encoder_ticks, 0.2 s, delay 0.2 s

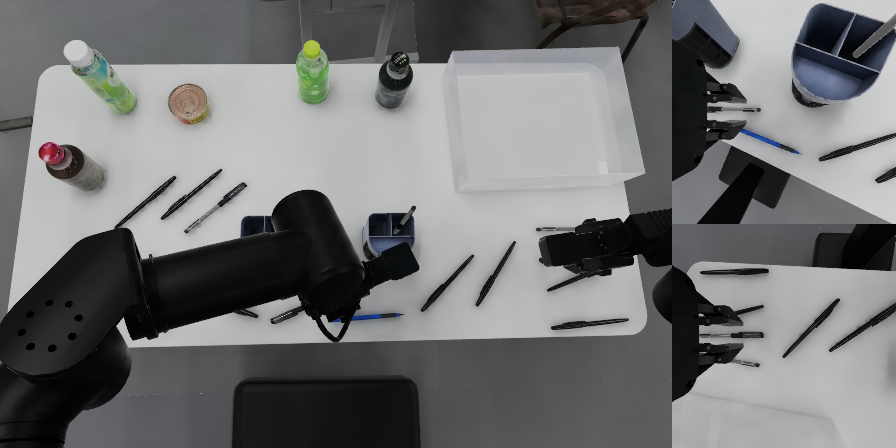R joints -36 -65 59 -81 16 7 66, 410 -455 52, 0 -1 -100, 99 12 0, 29. L joints -71 9 -99 -79 96 73 24, 349 -15 49, 0 -1 -100, -93 -37 0, 29. Camera 302 6 847, 22 -4 -98, -4 -100 3
1641,1313,2723,1122,2233,2122,2799,29,1245,2148,919,1148,3146,2880,2321,29

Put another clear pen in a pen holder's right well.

1655,1359,2741,1154,2252,2124,2765,28,1262,2092,869,1227,3078,2836,2250,28
